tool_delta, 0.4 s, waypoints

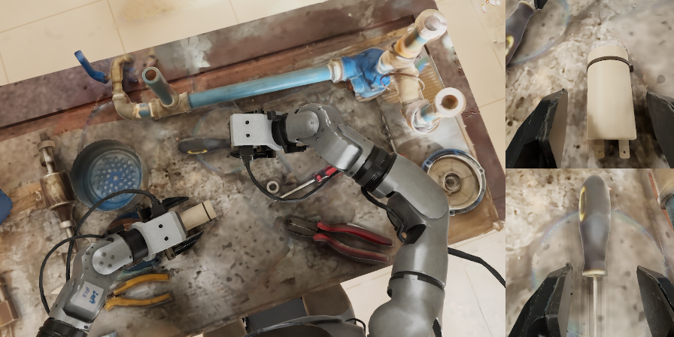R -33 732 202, -75 66 6, -7 -16 98, 47. L -108 739 63, 68 59 43, 42 17 -89, 58. Camera 761, 0 98 20, 100 0 0

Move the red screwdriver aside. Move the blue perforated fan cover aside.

R480472420516452482501 L512471443500470475472
